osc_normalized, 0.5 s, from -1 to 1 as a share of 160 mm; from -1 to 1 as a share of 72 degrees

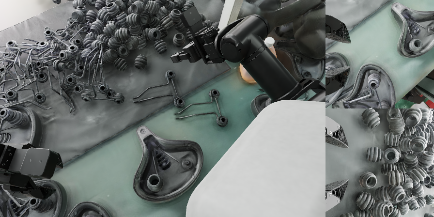R 611 -282 95, 62 0 -78, 9 -99 7, 65. L 370 262 229, -17 -19 -97, -77 64 0, 50. Camera 145 87 873, 35 -22 -91, -52 -85 0

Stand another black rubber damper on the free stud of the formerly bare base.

[0.245, -0.211, -0.058, 0.038, -0.014, -0.241, -0.43, 0.000, 0.000, 0.000, 0.000, 0.000, 0.000, -0.07]
